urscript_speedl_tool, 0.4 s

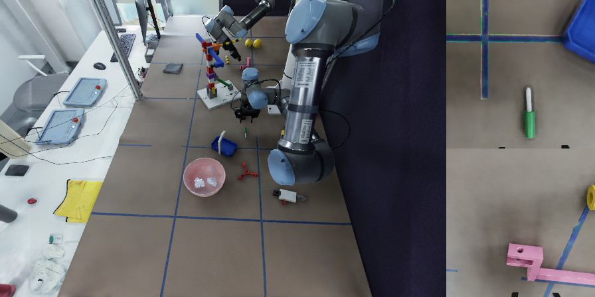R 103 932 1467, 65 75 -5, -2 9 100, 37. L 116 931 851, 0 100 0, -100 0 -1, 57. Camera 1016, -1 82 58, 100 2 0

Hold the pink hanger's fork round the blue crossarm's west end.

speedl(in_tool([0.006, 0.006, 0.005, 0.04, -0.06, 0.10]), a=5) # right
rq_move(146) # right
speedl(in_tool([0.000, 0.000, 0.000, 0.00, 0.00, 0.00]), a=5) # left
rq_move(89) # left
